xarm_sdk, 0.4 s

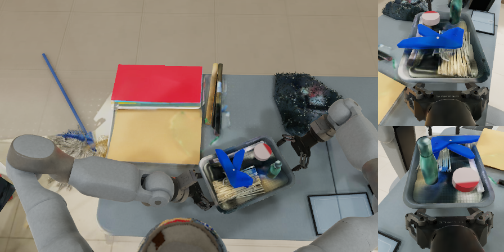R 447 -345 105, -27 56 -78, 91 41 -2, 102. L 329 -78 104, 24 -57 -78, -92 -40 2, 102. Camera -9 -12 1253, 46 2 -89, 3 -100 0
right.set_servo_cartesian([446.7, -345.4, 104.8, -178.7, -38.5, 113.7])
right.set_gripper_position(850)
left.set_servo_cartesian([328.5, -77.6, 104.0, 178.8, -38.4, -65.6])
left.set_gripper_position(850)

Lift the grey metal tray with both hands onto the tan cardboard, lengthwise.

right.set_servo_cartesian([472.1, -273.9, 109.1, -179.6, -39.4, 111.1])
right.set_gripper_position(847)
left.set_servo_cartesian([381.4, -18.1, 111.7, 179.9, -39.8, -69.9])
